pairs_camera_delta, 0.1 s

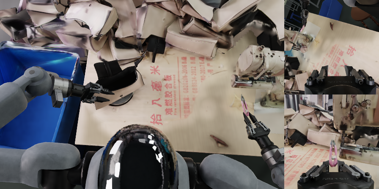R 468 87 1077, -26 -77 58, 96 -24 11, 19. L -136 11 1016, 81 19 56, -53 64 55, 41. Camera 1238, 2 -32 -95

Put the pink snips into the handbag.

R: position x=-73 y=+1 z=-6 rotation rx=+3.0 ry=-4.8 rz=-10.9 grip=-19 | L: position x=+41 y=-13 z=-4 rotation rx=+10.5 ry=+3.9 rz=+7.7 grip=+1
